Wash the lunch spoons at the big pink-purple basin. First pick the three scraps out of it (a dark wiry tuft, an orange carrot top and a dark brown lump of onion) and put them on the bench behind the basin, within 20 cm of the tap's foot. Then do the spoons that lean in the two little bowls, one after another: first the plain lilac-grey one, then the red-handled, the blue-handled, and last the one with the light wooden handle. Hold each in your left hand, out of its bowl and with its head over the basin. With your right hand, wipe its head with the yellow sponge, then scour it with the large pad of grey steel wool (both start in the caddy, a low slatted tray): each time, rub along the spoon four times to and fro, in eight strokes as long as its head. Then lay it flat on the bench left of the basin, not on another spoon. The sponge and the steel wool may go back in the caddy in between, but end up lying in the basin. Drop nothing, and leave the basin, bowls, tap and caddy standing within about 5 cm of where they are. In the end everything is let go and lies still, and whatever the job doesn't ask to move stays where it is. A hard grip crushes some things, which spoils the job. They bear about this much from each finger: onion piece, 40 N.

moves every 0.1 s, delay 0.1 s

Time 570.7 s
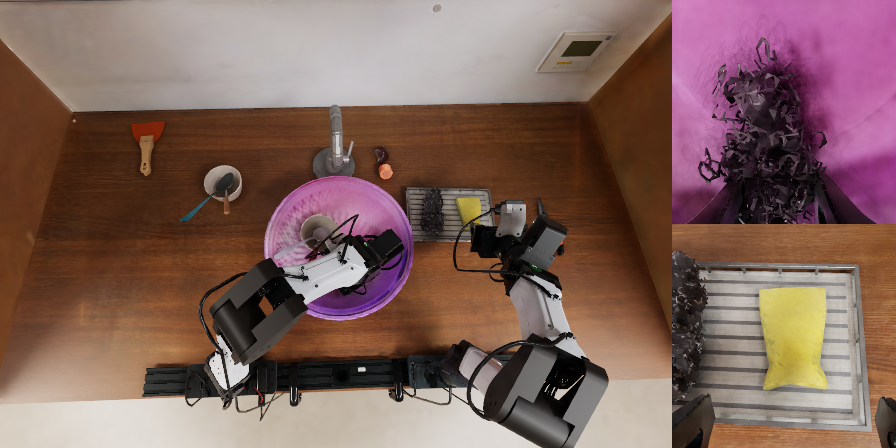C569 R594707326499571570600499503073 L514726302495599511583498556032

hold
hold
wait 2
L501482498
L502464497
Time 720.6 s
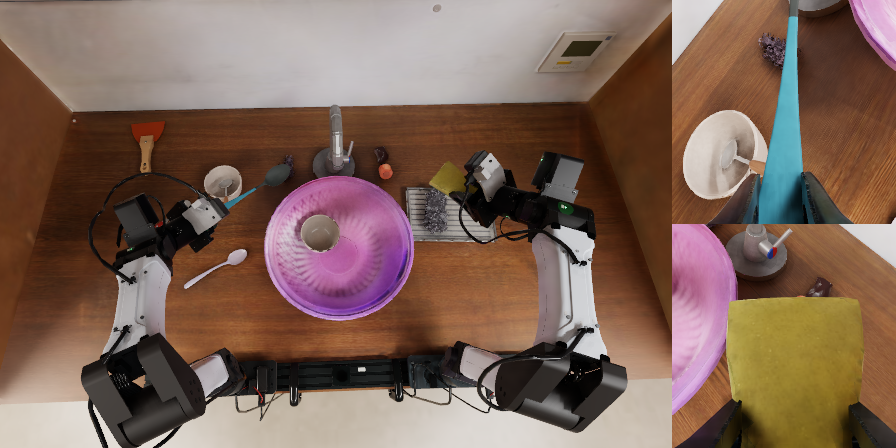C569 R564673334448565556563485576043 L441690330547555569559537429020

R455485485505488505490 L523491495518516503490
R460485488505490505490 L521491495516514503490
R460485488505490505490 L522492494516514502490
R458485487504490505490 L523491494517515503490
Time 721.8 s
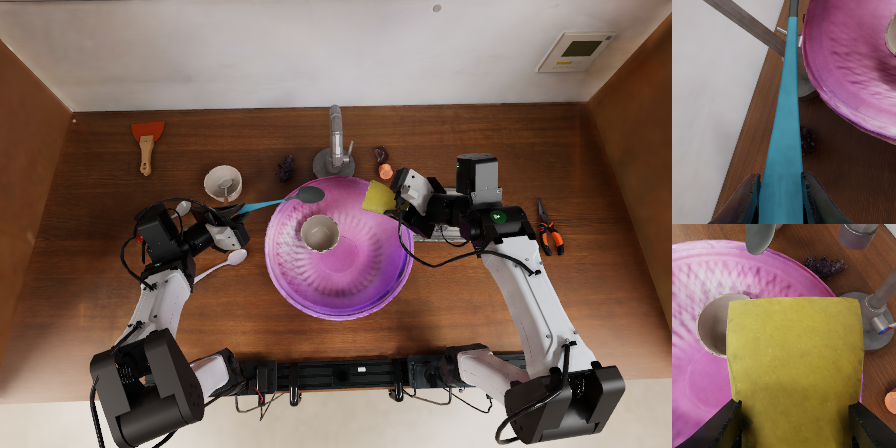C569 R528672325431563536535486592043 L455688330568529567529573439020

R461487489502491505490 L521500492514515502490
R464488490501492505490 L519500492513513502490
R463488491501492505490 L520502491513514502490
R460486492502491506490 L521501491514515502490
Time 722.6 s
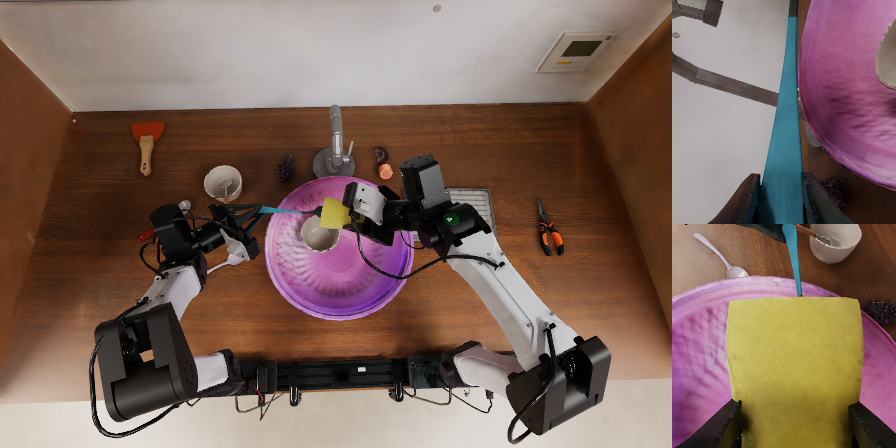C569 R506675318425563520516488598043 L464687329582515555511591459020

R474486496499493503490 L518503490511513502490
R483490498495494499490 L518501491514514503490
R487495499494494496490 L514500492511511502490
R488498500495494496490 L508499494507507501490
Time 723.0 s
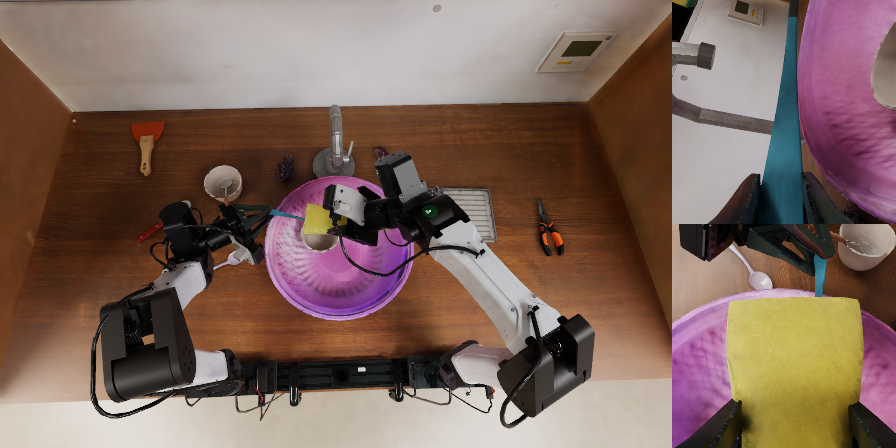C569 R501678316429570509510498599043 L469689328588512546504595468020

R490501502498495498490 L504496496505504500490
R491502502500495500490 L503496497504503500490
R493499501501496502490 L503497497502502500490
R492497500502496504490 L503498497
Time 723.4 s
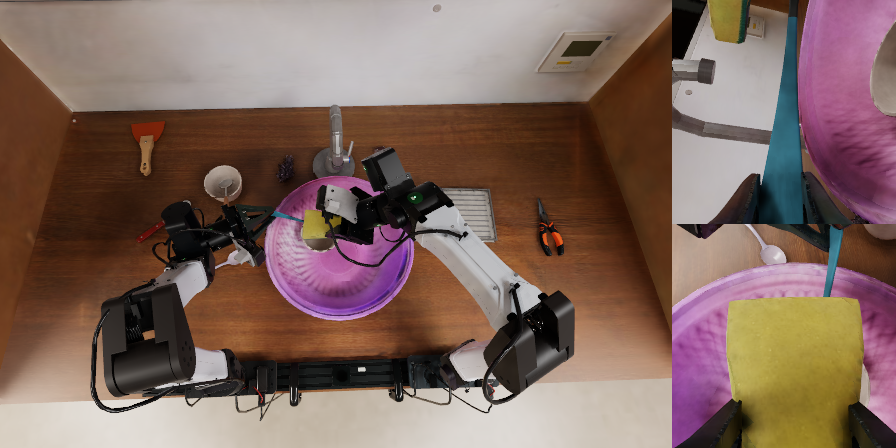C569 R500683316433574504508502600043 L469688327589511545503595470020

R492495500503497505490 L502498498
R492497499503497505490 L501499498
R493501498502497504490 L501499499
R494504496501497504490
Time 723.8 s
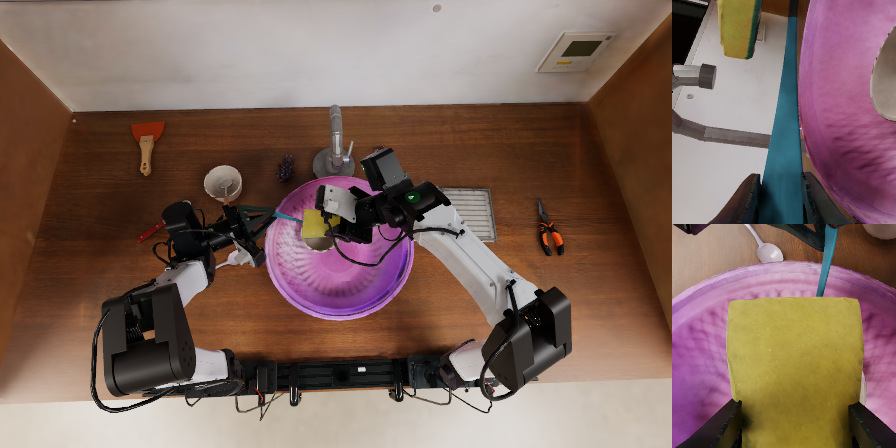C569 R500684317433574505507500600043 L470688327589511544503596471020

R494504496501497504490
R494504496500497504490
R494500496500497504490
R494498496500497504490
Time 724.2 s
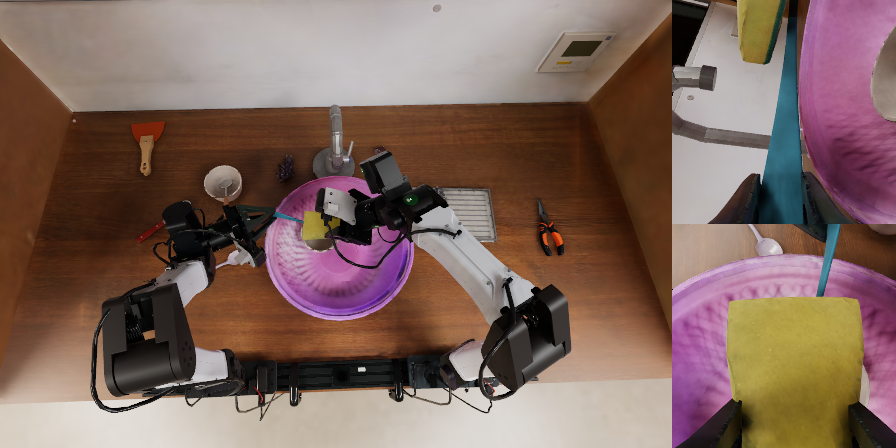C569 R500686317433574505507500600043 L470688327589511544503596471020

R494497496501497504490
R494497496501497504490
R494497496500497504490
R495496495500498504490
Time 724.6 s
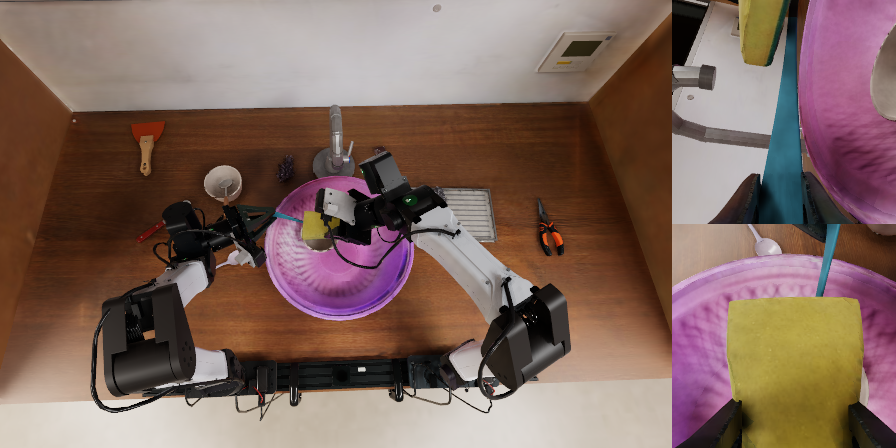C569 R499686317432573506507499600043 L470688327589511544503596471020

R496496496500498503490
R497496496499498503490
R498496496
R499497497
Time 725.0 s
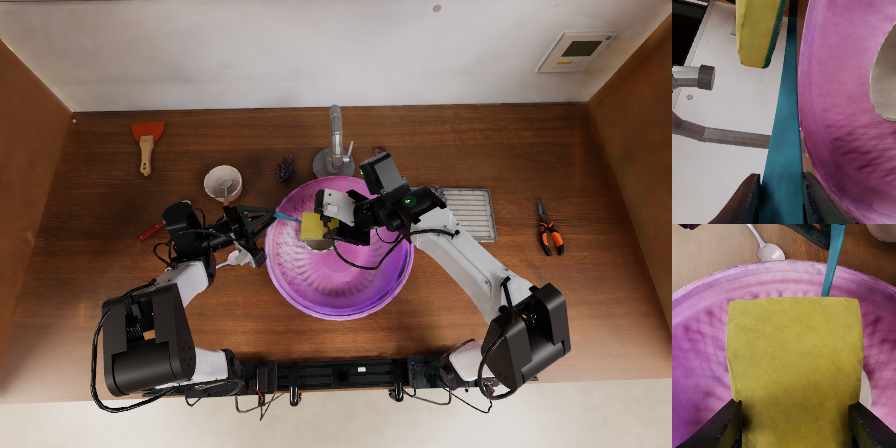C569 R499686317431572504505499600043 L470689327589511544503596471020

R499497499
R500498500
R500498500
hold
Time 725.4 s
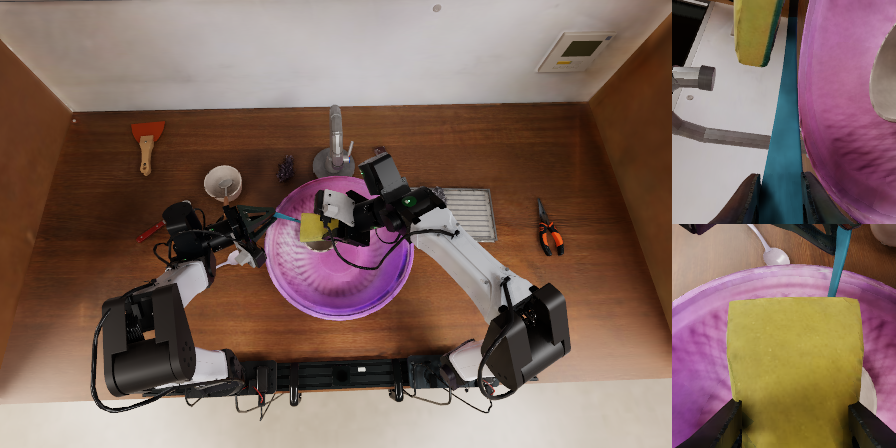C569 R498686316430571503505500600043 L470688327589511544503596471020

hold
hold
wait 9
R509502498
R518505495
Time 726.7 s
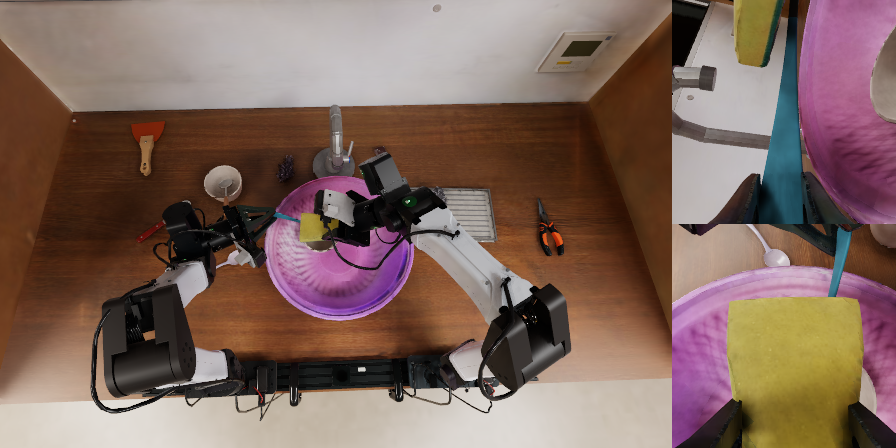C569 R498686316430571503504500600043 L470688327589511544503596471020

R530505492
R538505491
R540504492
R538504492
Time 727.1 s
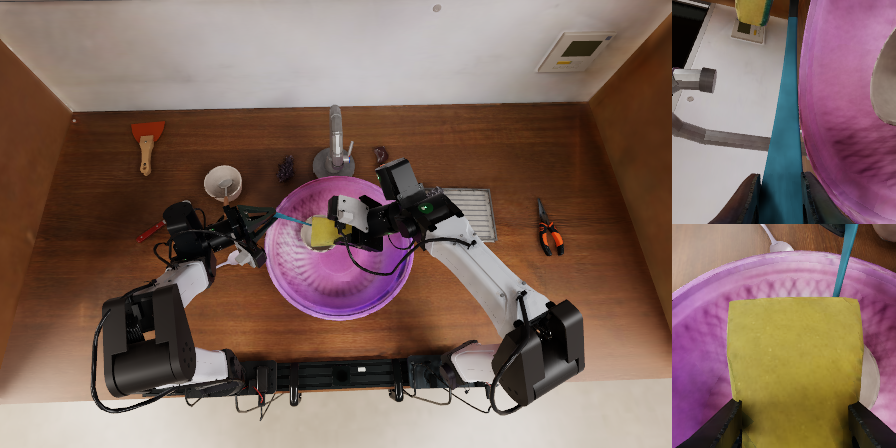C569 R508684313429570504504498600043 L470688327589511544503596471020

R528506494
R520507496
R502508501
R488508505
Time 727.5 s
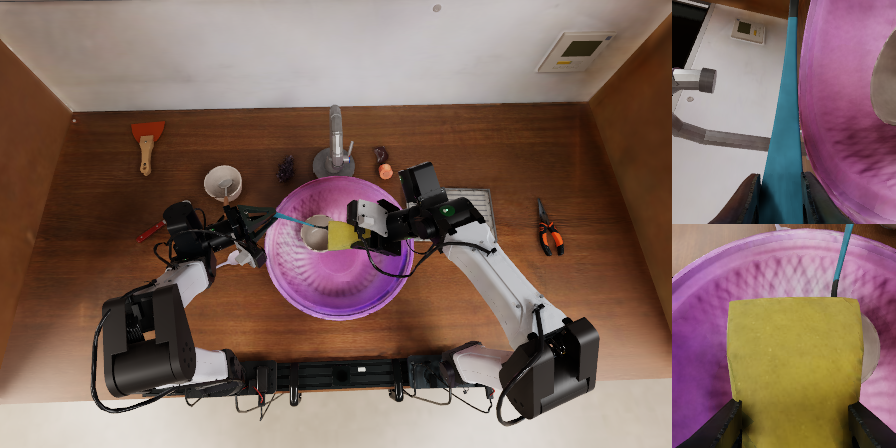C569 R513684311429570504503497600043 L470688327589511544503596471020

R474509509497502498490
R464510514497503497490
R473510514496504497490
R475508516496505496490
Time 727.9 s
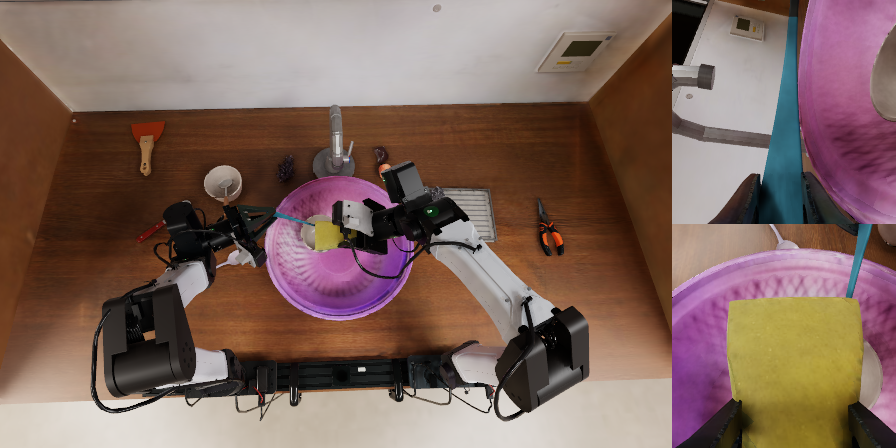C569 R504685313428570504501495600043 L470689327589511545503596471020

R470505516496505497490 L501499498
R471504515496503498490 L502499498
R473503509496501501490 L507497495501505499490
R493502501496501501490 L508497494501505498490
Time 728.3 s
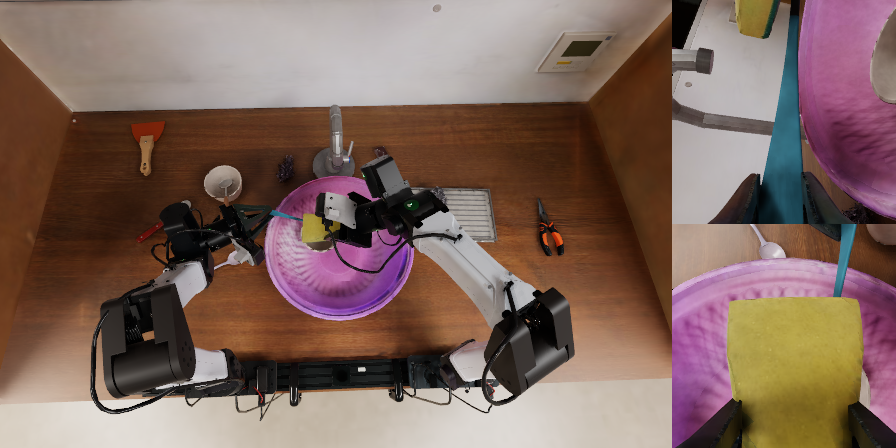C569 R497686316431572505503496600043 L469689328588512546503596471020

R513503500497502501490 L504498497501503499490
R528503496497502500490 L502500498
R540504492497502500490 L501501498
R535505494 L498502500
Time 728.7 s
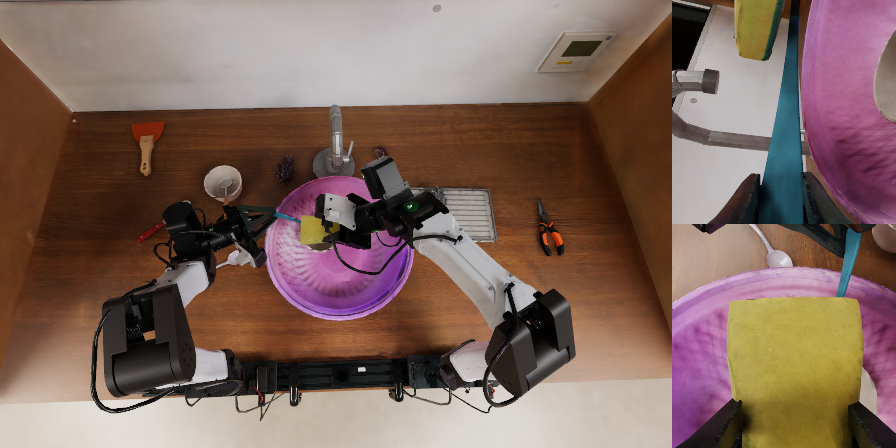C569 R502685314429570504504498600043 L471688326590510543503596473020

R534505494 L497502502
R536506492 L497503502
R533507493 L497503502
R524509496499500497490 L497503502
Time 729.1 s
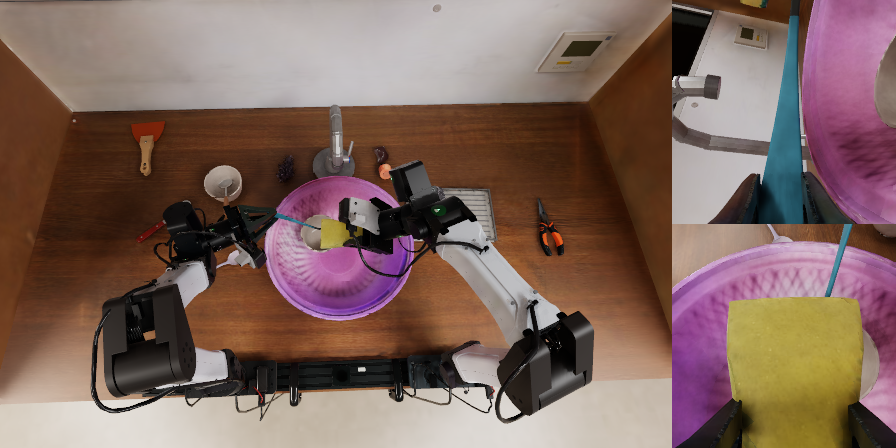C569 R512684311428570505504497600043 L471687326590510542503596473020

R503510501 L498503502
R489510505498501498490 L498502502
R475511509497502497490 L498502502
R465512513496502497490 L498502502
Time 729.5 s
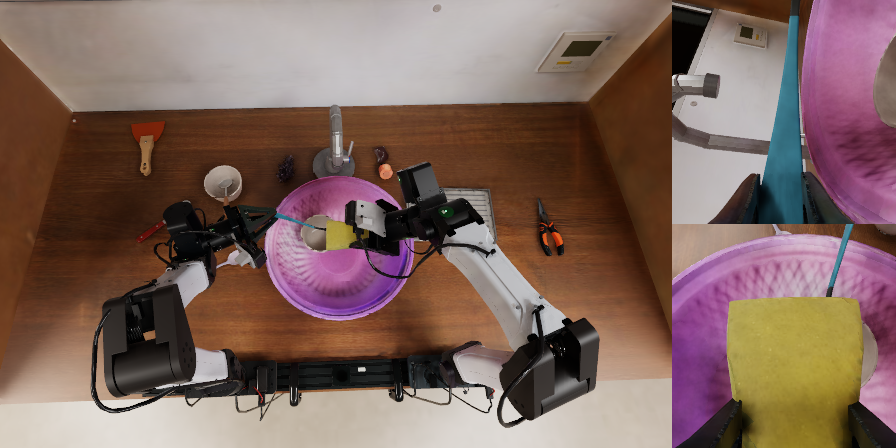C569 R510684312428569505502495600043 L471688326590510543503596472020

R474511514495504497490
R475509516495505497490
R471506517496505497490 L501500498
R471506515497504498490 L503499497
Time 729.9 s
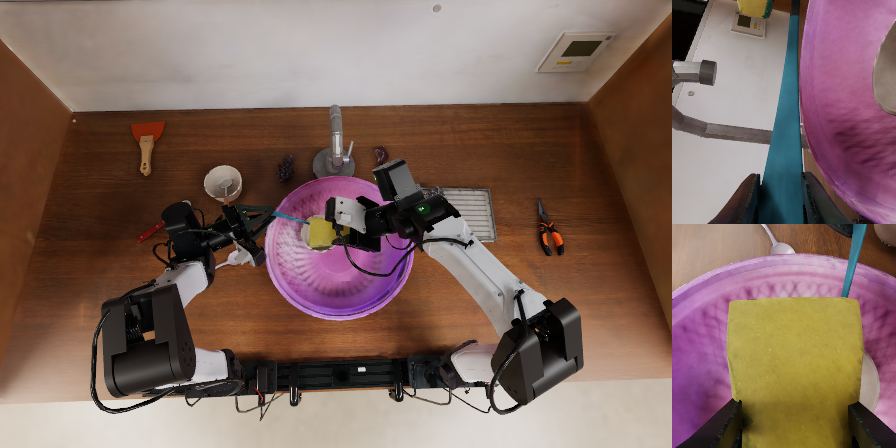C569 R502686315430571505504496600043 L468689328587512548503596472020

R475505509497502499490 L508498494500505499490
R490503499496499501490 L513497491500508498490
R510503498496501500490 L510496494502506499490
R528503496497502500490 L506496497502504500490
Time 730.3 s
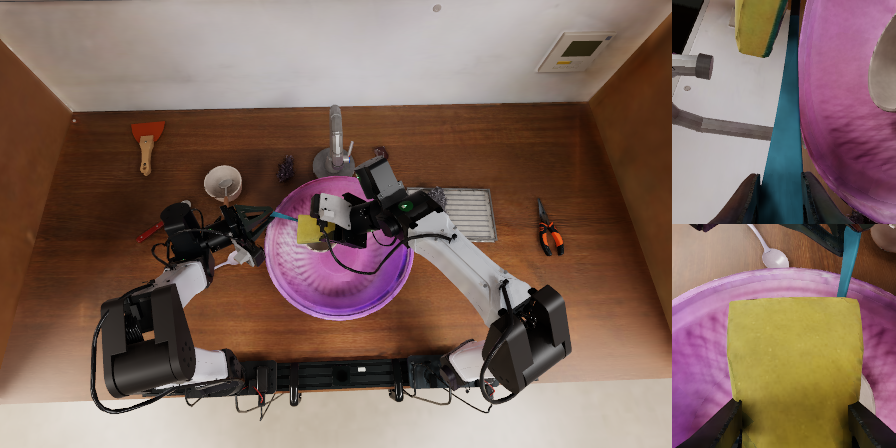C569 R498686315430571504503497600043 L470689327589511545503595470020

R540503492497502500490 L503497498
R535504494 L500497500
R533504494 L497497503
R535506492 L497498504
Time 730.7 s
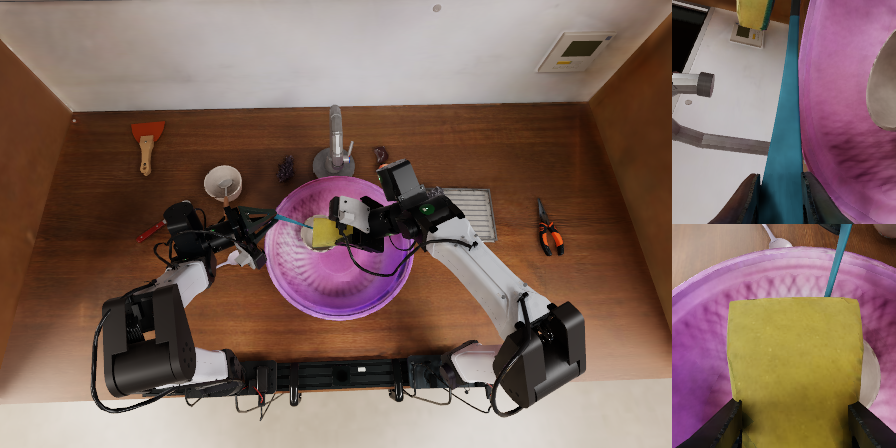C569 R507685313429570505504498600043 L471689326590511542503595470020

R531505493 L497498504
R523506496 L497498504
R503507501 L497498504
R488508505 L498498503
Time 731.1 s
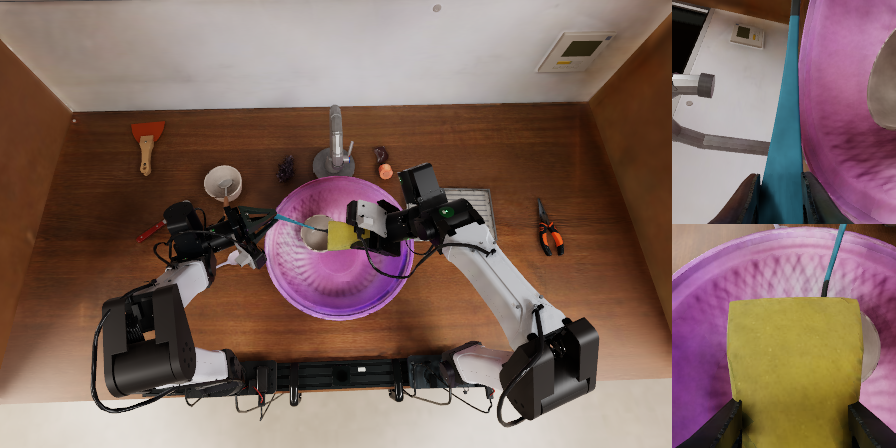C569 R513685311429570505504497600043 L471688326590511542502596471020

R475509509498501498490 L499499503
R464511513497502498490 L499499502
R473510514495503497490
R474508516495505496490
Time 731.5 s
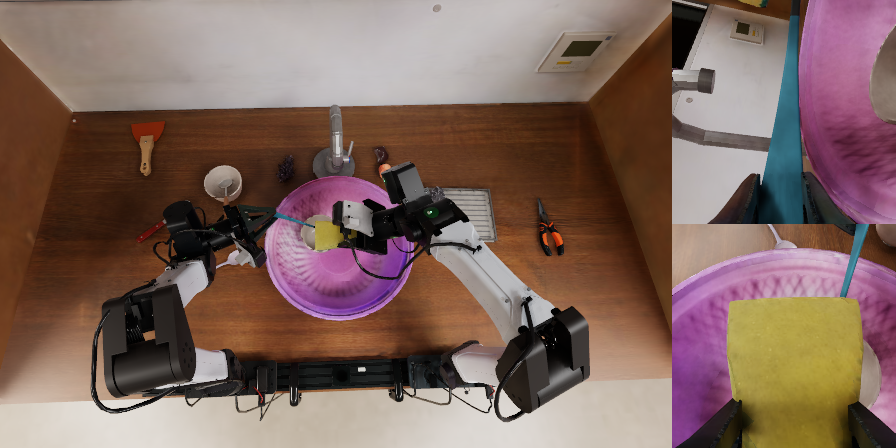C569 R504686312428569503500496600043 L470688327589511544502596471020

R472505518496505497490
R474505516497505497490
R482506514497505497490
R502506509497505498490
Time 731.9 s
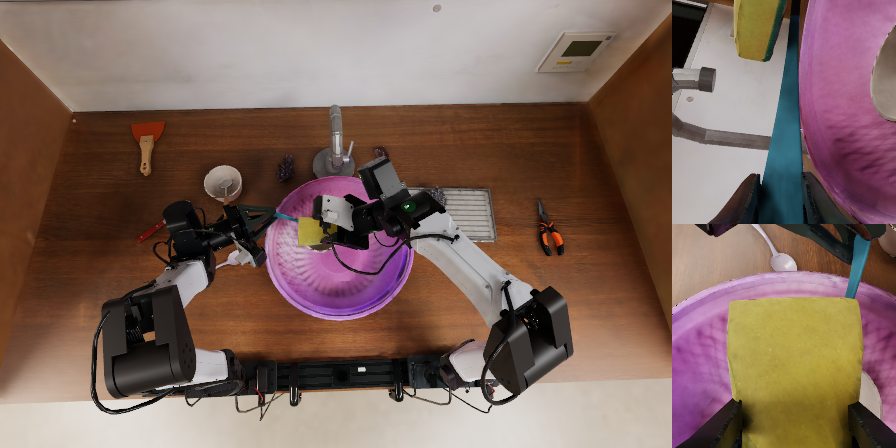C569 R496686315429570503501498600043 L470688327589511544502596471020

R516505505498504498490
R531505500499503498490
R543505495499503498490
R536505494
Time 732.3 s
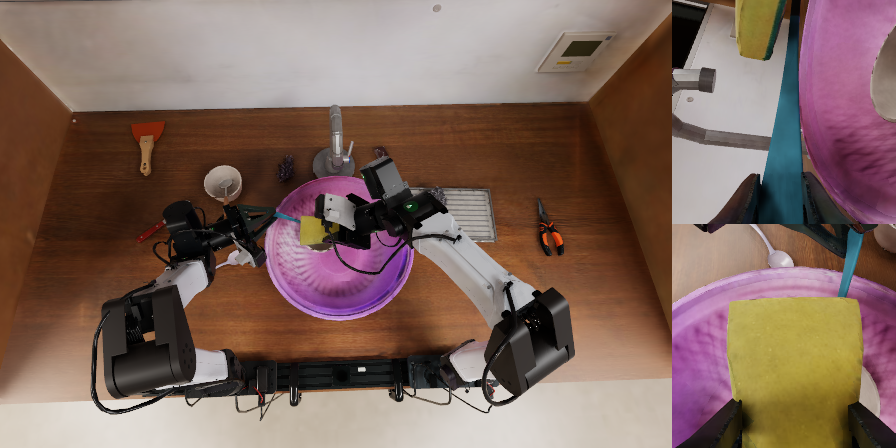C569 R502686314429570504504498600043 L470688327589511543502596471020

R533505494
R535507492
R532507493
R524509495
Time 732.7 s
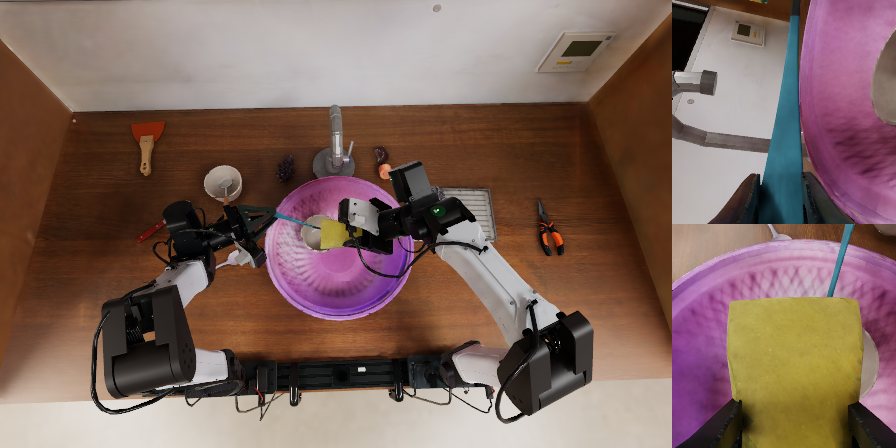C569 R512684312429570505504497600043 L470688327590511543502596471020

R504510501
R489510505498501498490
R476511509496501498490
R466512514495502497490
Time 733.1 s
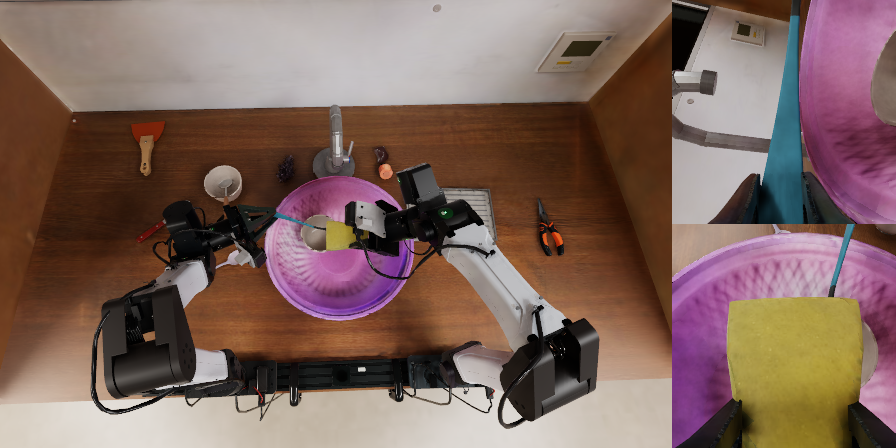C569 R510685311428569505502495600043 L470688327590511543502596471020

R473512514495504496490
R474510515496505496490
R472507517496506497490
R477507515496505497490
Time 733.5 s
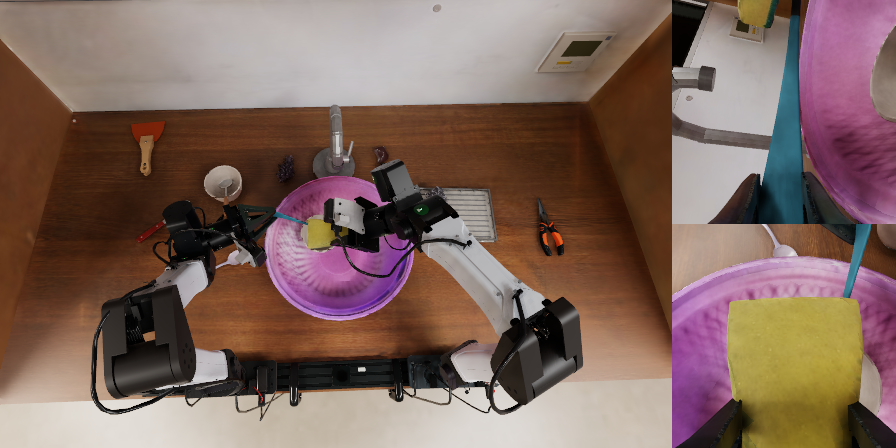C569 R498686314428570503501496600043 L470688327589511544502596471020

R486507513496505497490
R490506512497504497490
R494502511498504498490
R499498509498504498490
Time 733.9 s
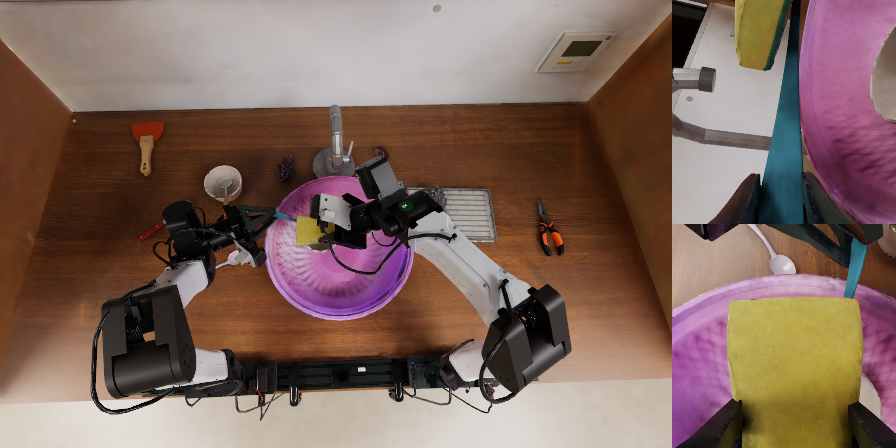C569 R496686315429570503502498600043 L470688327589511543502596471020

R509482506499504498490
R516467504499503498490
R513469506501503499490
R507474512505503502490 L499502502
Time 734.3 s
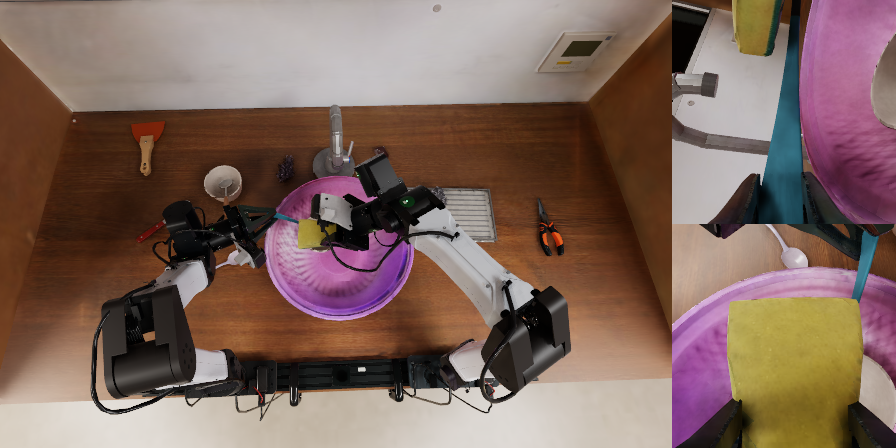C569 R499682313431573499503503600043 L471688326590510542503596471020

R503484511505502502490 L499502502
R503491509503502501490 L499502502
R503491509503502501490 L499502502
R503491509503502501490 L499502502
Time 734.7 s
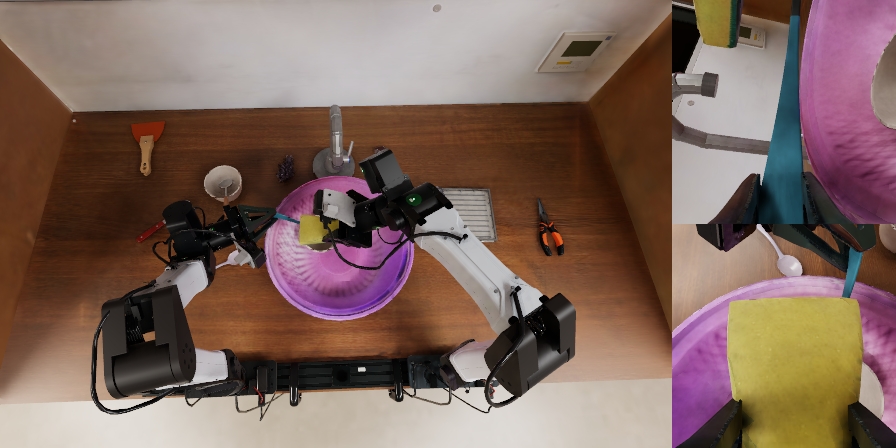C569 R499680314430572501504502600043 L470688326590511543503596471020

R502491508503501501490 L499502501
R501493505
R501497502
hold
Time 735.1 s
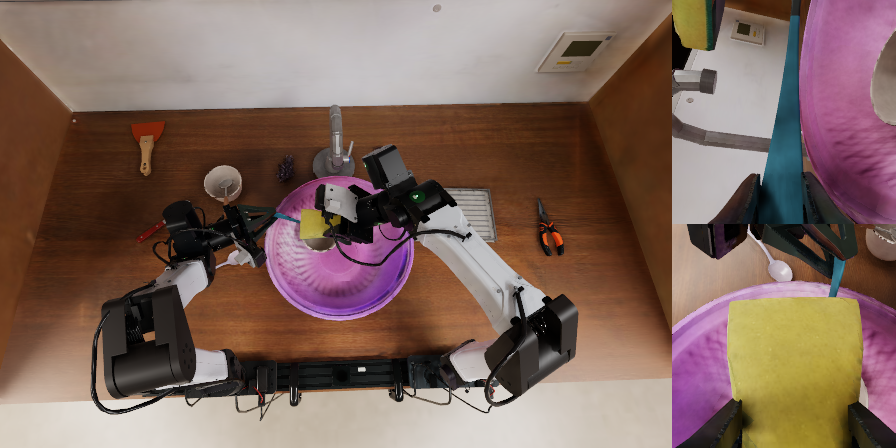C569 R499678315430571503504499600043 L470688327589511543503596470020

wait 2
R507487502500506500490
R513475504500512500490
R526476508500516500490
R535485512499518500490
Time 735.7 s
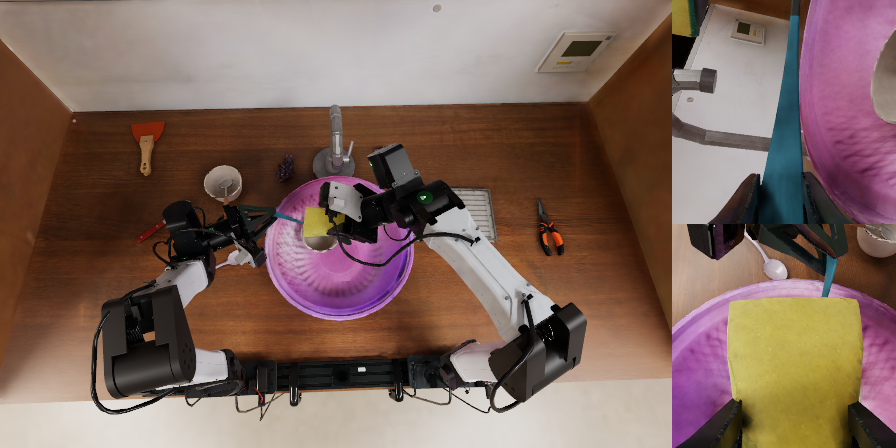C569 R503672316430571510511497599043 L470688327589511543502596471020

R541500513497518500490
R530510507495513499490
R531516504494512498490
R534516505494513499490
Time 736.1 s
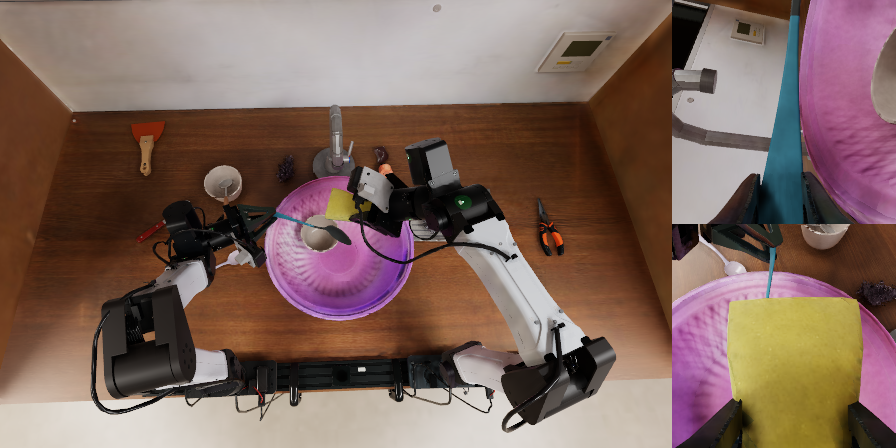C569 R514668320432569523527495596043 L470688327589511543502596471020

R541515507494515499490
R530514503494511499490
R529514503494511499490
R533516503494512500490
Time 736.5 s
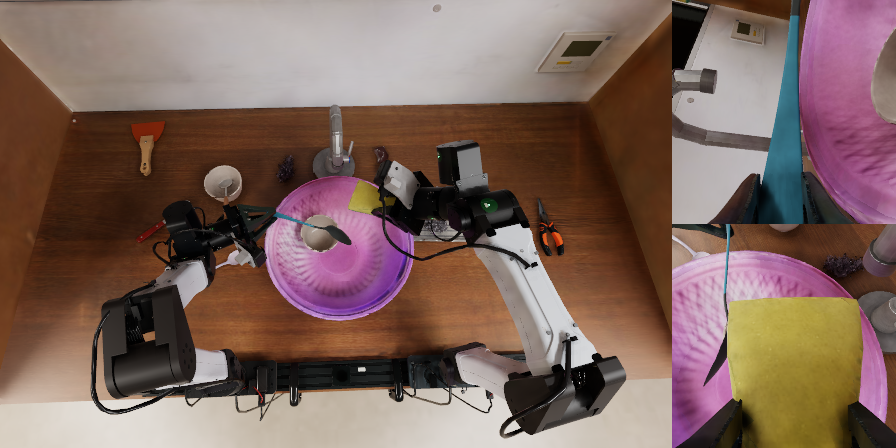C569 R526668323436570532540495592043 L470688327589511543502596471020

R541516505494514500490
R529514502495510500490
R528514502495510500490
R531514503495511501490
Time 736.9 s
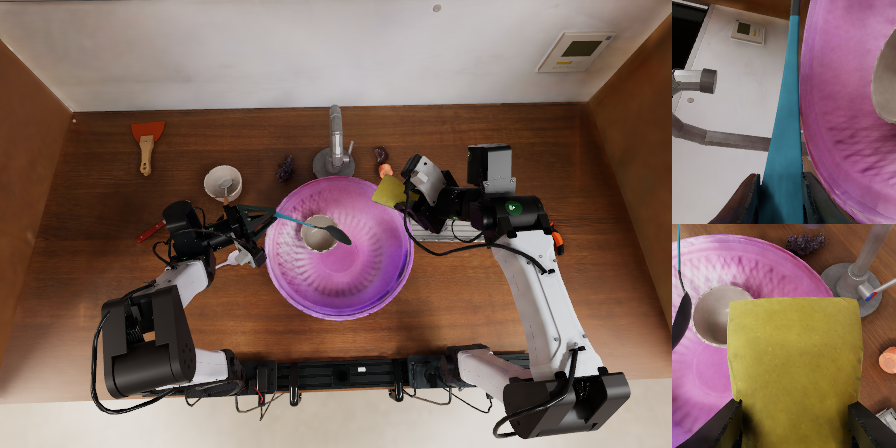C569 R538668326441570540552495585043 L470688327589511543502596471020

R539514505495513501490
R528514502495509501490
R526516502495508501490
R530518503496510502490
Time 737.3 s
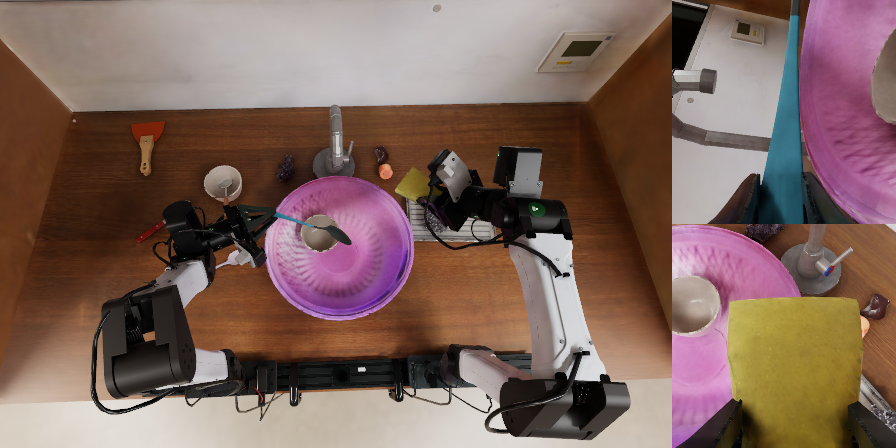C569 R550668329448570548564495577043 L470688327589511543502596471020

R537519505496512502490
R525517503496509502490
R523520505497509502490
R527526506497511502490
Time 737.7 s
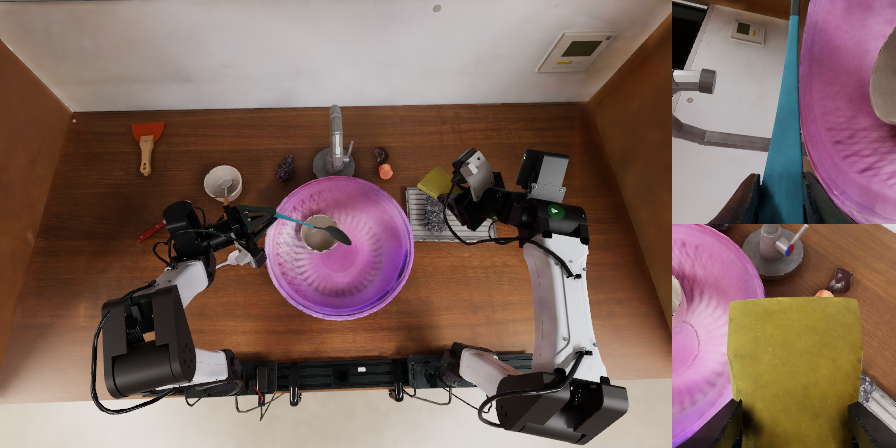C569 R561670331454570554573495568043 L470688327589511543502596471020

R534532507496515503490
R533538506495516503490
R530543505494517504490
R529548504493518504490
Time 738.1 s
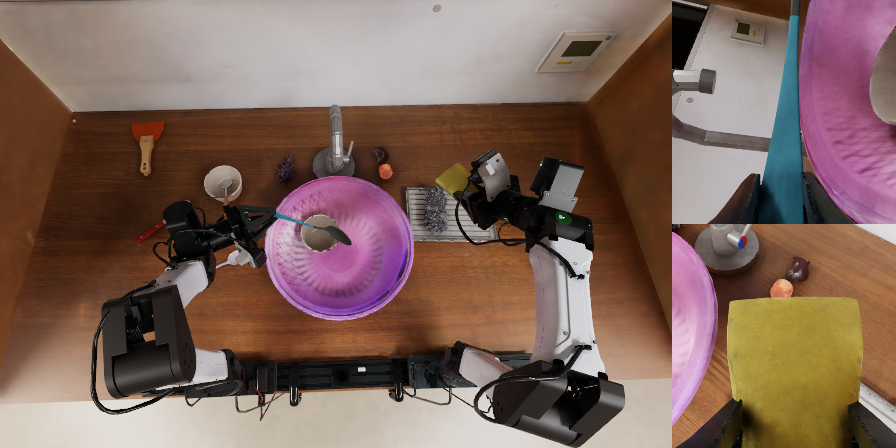C569 R574677335465568564584492554043 L470688327589511543502596471020

R520540501492514504490
R517544500491514505490
R518550502493514504490
R521560501492517505490
